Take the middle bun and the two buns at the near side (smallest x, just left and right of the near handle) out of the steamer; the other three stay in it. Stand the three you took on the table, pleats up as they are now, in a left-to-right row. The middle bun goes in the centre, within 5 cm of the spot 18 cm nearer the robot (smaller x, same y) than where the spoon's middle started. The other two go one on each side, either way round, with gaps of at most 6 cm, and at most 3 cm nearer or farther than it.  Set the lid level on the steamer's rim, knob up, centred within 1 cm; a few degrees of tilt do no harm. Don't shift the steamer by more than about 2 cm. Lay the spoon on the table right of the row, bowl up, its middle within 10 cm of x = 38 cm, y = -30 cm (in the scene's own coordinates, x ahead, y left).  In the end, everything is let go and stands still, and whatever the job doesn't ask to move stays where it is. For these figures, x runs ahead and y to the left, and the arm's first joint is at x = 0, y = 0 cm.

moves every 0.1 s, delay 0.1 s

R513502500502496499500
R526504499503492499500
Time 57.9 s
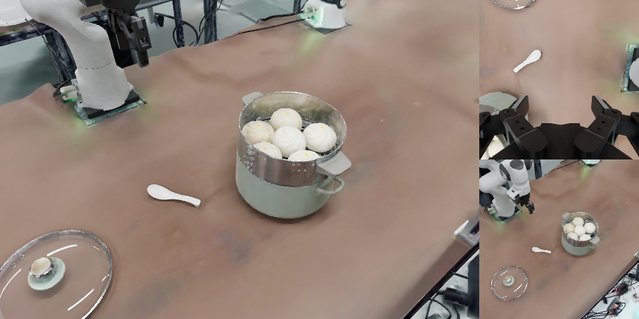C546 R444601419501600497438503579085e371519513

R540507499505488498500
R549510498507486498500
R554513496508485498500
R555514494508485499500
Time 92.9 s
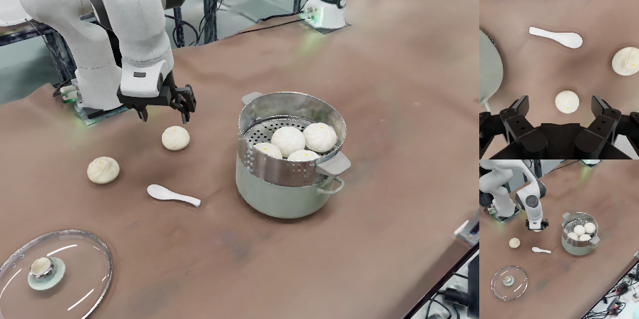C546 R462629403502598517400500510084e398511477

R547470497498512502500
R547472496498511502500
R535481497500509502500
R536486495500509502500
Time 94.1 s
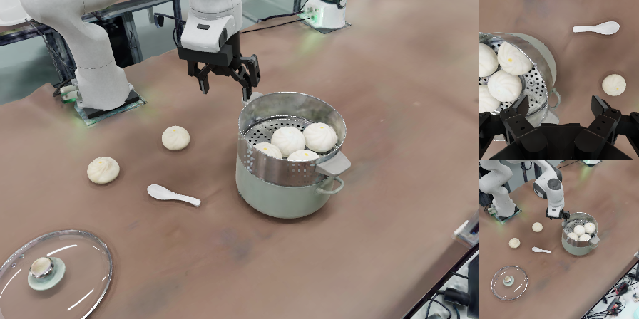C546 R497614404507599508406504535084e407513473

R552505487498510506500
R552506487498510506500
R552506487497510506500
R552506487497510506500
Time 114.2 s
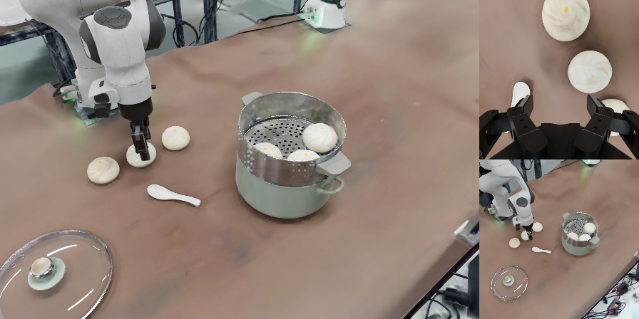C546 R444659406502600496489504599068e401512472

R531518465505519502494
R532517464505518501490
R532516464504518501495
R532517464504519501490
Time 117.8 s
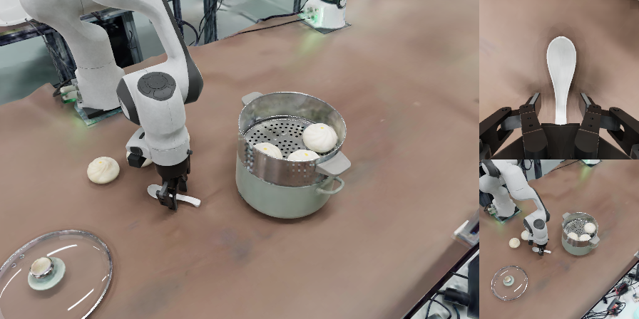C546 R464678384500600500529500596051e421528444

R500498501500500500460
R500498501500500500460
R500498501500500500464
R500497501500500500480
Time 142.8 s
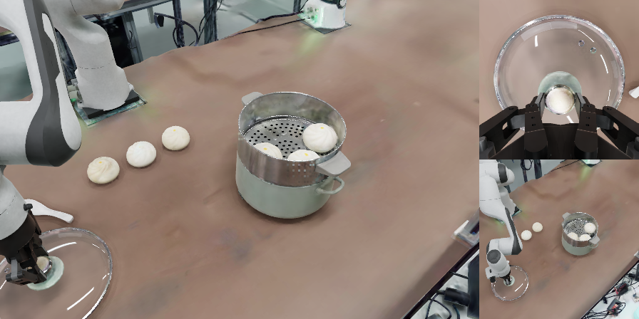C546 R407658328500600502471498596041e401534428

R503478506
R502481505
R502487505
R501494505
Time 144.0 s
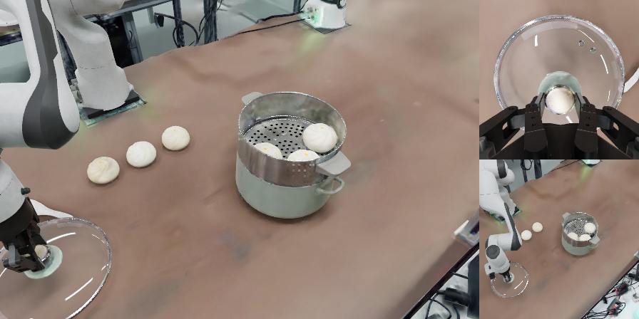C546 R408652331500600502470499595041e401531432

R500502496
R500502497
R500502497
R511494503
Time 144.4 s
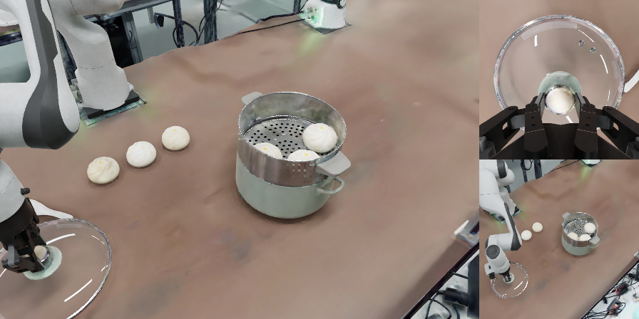C546 R408652330500600501471499596041e401530432

R522485508
R534475515
R542465522
R545458528
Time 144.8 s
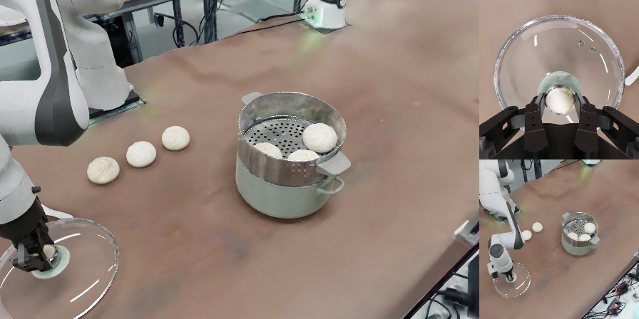C546 R415650331500600500471500596041e403529434

R543454535
R540455539
R537456540
R536459540
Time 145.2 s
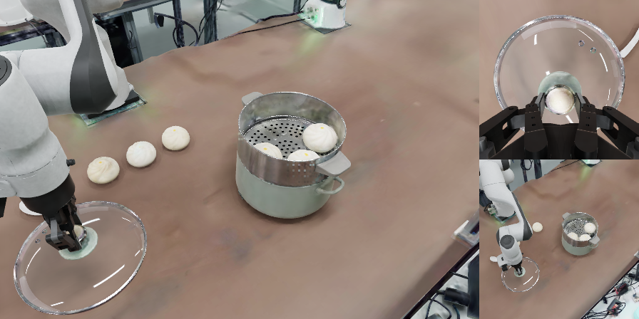C546 R430638337500600500471500596041e405525441

R536460539
R536461538
R536461538
R536461537
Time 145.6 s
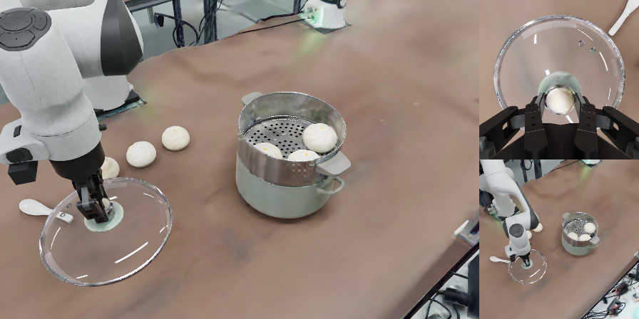C546 R443628344500600500471500596041e406520449

R536461537
R535461536
R535461535
R534463533501500501490
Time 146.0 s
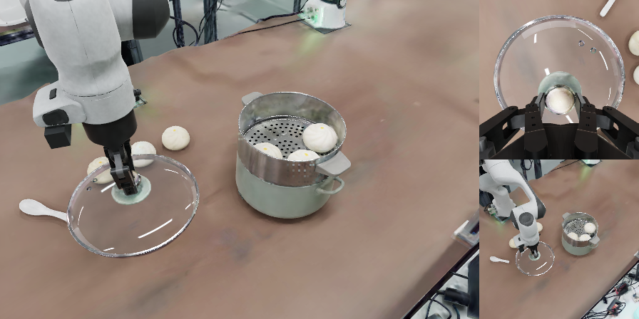C546 R457617354501600500471500596041e407517455

R533465531
R524473524
R524476523
R526477523
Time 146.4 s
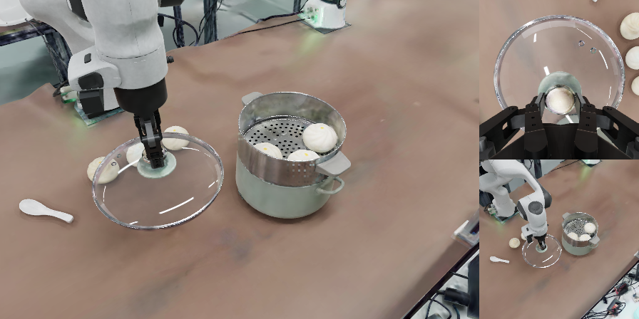C546 R467610360500600500472501596041e407516459

R519481519
R524481522
R528480524
R521483520
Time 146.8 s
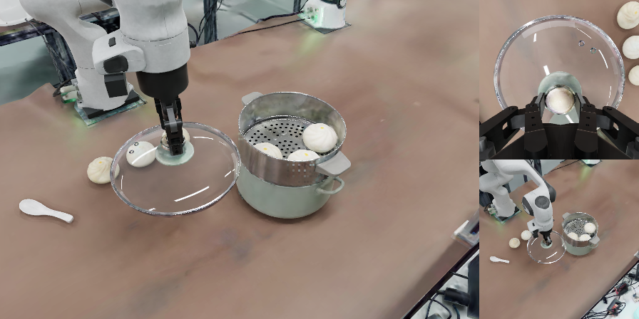C546 R474608364500600500472500596041e408516460

R525483522
R528484524
R532486526
R537487528
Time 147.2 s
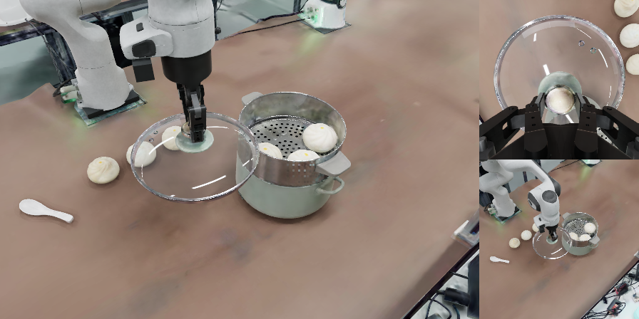C546 R485605371501600500472501596041e410516462

R539490528
R540492526
R540495524
R540497522
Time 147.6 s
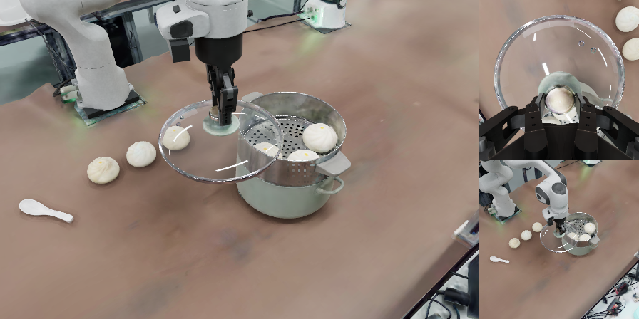C546 R497603379501600499472501596041e413516462

R541499520
R542500520
R543499520
R543499520501499501490
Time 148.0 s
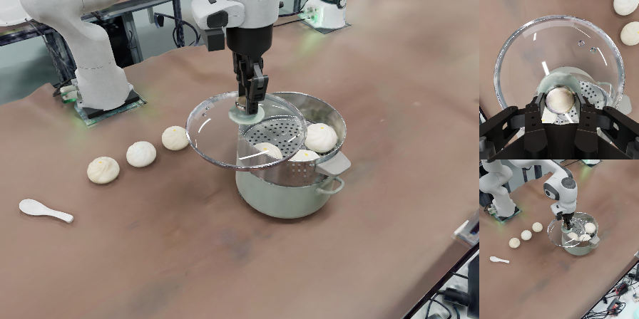C546 R508603385501600499472501596041e417518462

R543498520
R543498521
R540499520
R536500518
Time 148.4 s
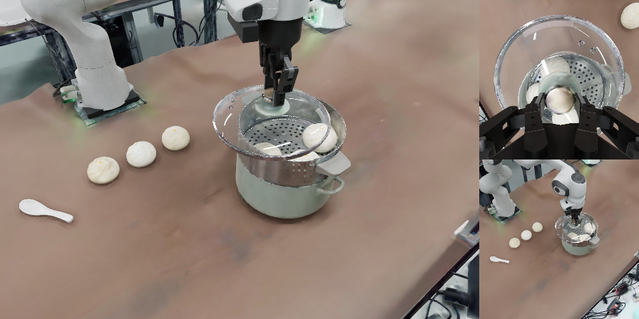C546 R520603392501600498472502596041e422520460

R529500513
R522505509
R516508506
R511510505
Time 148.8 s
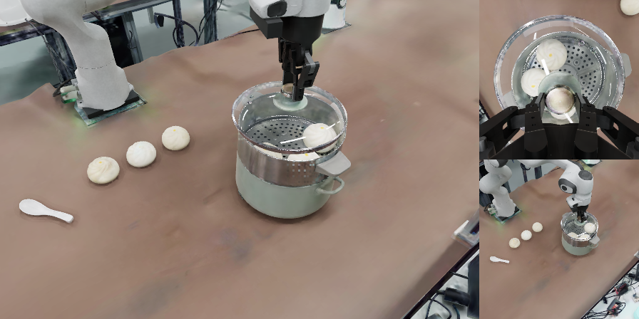C546 R528605396501600498472502596041e426522459

R508508504
R507507503
R506506502
R506506501
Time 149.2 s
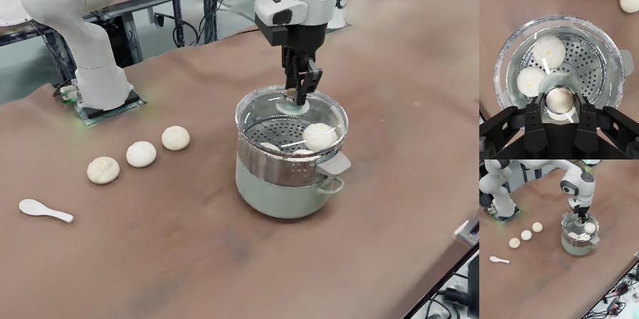C546 R529608397500600499472501596041e427523458

R505507501
R505508501
R504506502
R504503502
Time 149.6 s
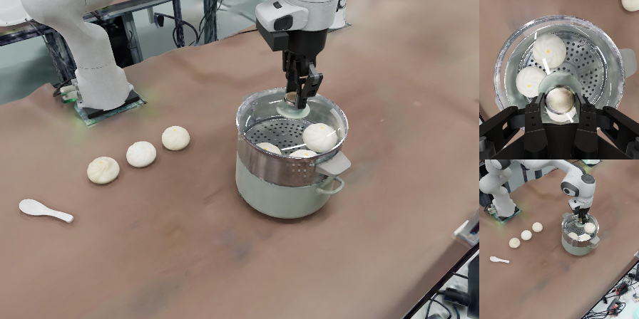C546 R529610397500600500472500596041e428524457

R503501503
R503499503
R503499503
R503499503
R502499502
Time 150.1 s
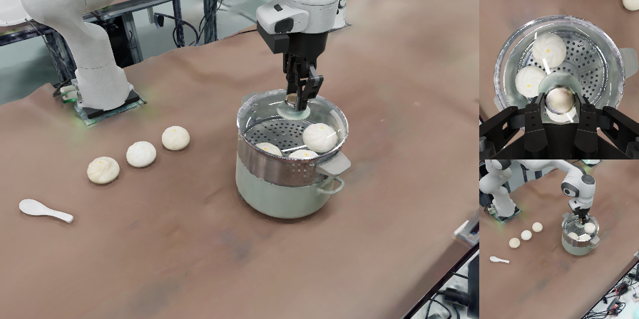C546 R530611397500600500471500596041e428524457

R502499501
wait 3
R500498500
R500497501
R499498503
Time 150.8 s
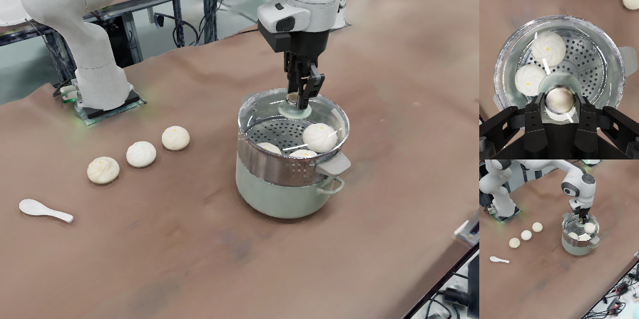C546 R530610397500600500471501596041e428524457

R499498504
R498500504
R498500503
R498500503
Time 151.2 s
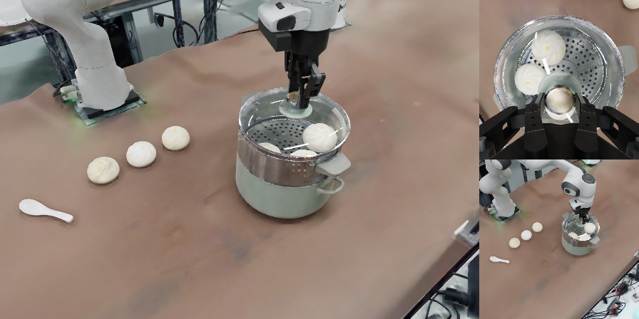C546 R531611398500600500471500596041e428524457

R497500502
R497500502
R497500502
R497500502
R497500502
R497500502
R497500502
R497500502
R498500502
R498500502
R498499502
R499499501
R499498501
R499498501
R499498501500500500535
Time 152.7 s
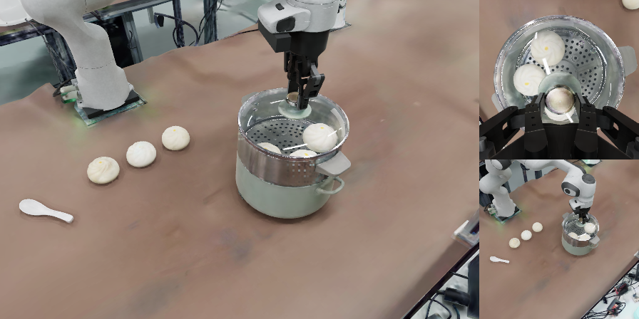C546 R530611398500600500471500596041e428524457

R499498501500500500535
R499499501500500500535
R499500501500500501528
R499491501501500501520
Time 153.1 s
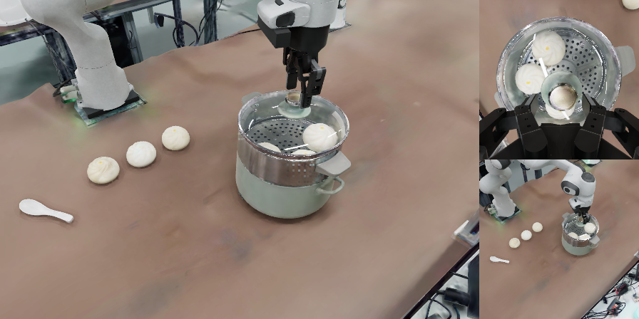C546 R530608398501600499471501596072e428523458

R499481501501500501508
R501467499501500501509
R503455499501500500505
R505465498
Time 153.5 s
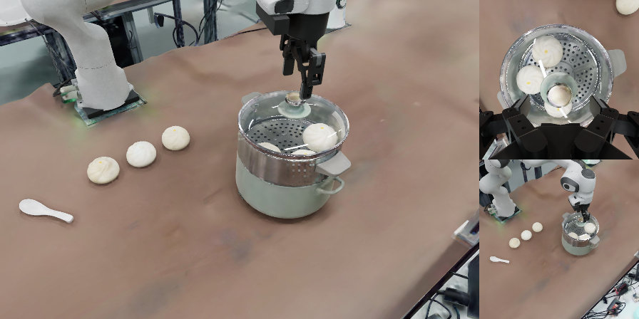C546 R529598399499600499471501596085e426522460

R506481498
R507497498
R507507498
R506509498
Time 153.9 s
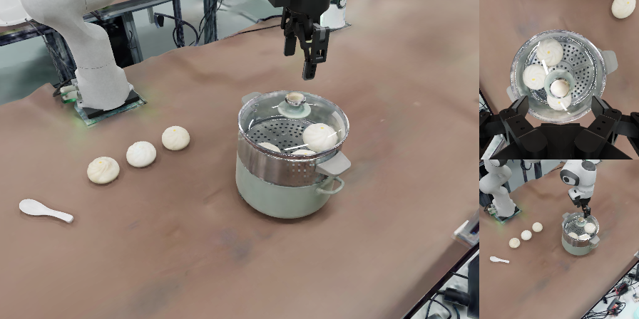C546 R528593399500600498471502596085e425521460

R507508498
R507508497
R506507497
R506504496
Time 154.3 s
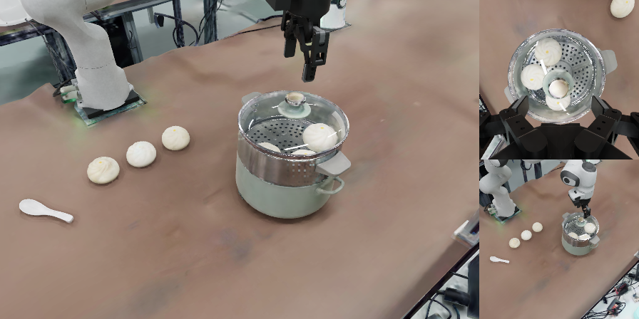C546 R529595399499600500472500596085e426522460

R505500497
R503498498
R501497499
R499498500
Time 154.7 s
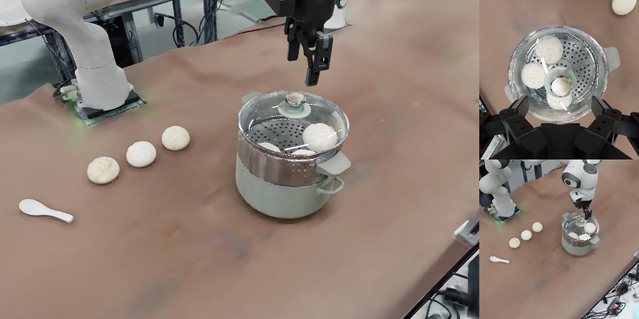C546 R531595398500600500472500596085e427523459

R498499501
R498500501
R498500501
hold
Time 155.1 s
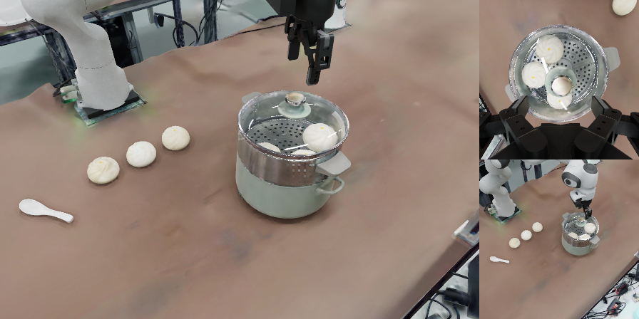C546 R530595398500600500471500596085e427523459

hold
hold
hold
hold
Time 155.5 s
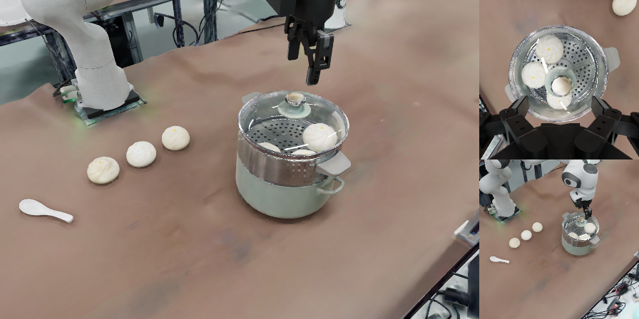C546 R530595398500600500471500596085e427523459

hold
hold
hold
hold
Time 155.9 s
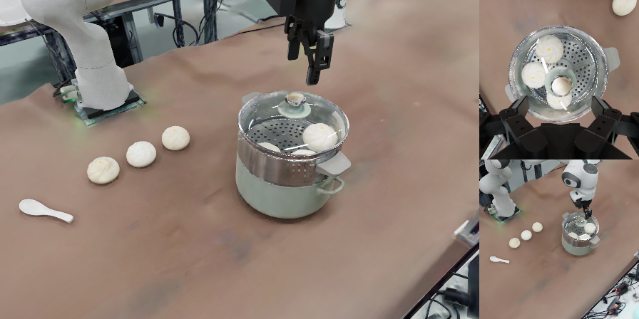C546 R530595398500600500471500596085e427523459

hold
hold
hold
hold
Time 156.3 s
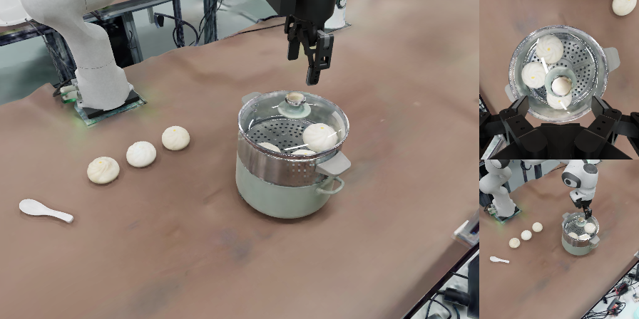C546 R530595398500600500471500596085e427523459

done
